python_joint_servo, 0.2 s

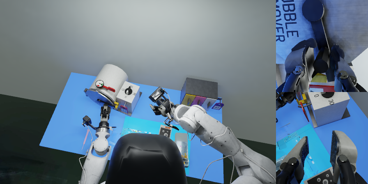R joints -12 -36 25 -115 -10 8 49, 481 -62 303, 53 63 -57, 77 -64 0, 32. L joints 88 -88 -79 -94 2 1 13, 532 212 125, 100 5 -6, 7 -8 99, 19. Camera 64 4 1167, 48 2 -87, 5 -100 1
right.servo_j([-0.218, -0.631, 0.428, -2.006, -0.183, 0.140, 0.852])
right.gripper.move(0.032)
left.servo_j([1.541, -1.541, -1.379, -1.648, 0.036, 0.020, 0.230])
left.gripper.move(0.019)

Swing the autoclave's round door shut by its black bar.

left.servo_j([1.544, -1.538, -1.367, -1.621, 0.046, 0.027, 0.232])
left.gripper.move(0.014)
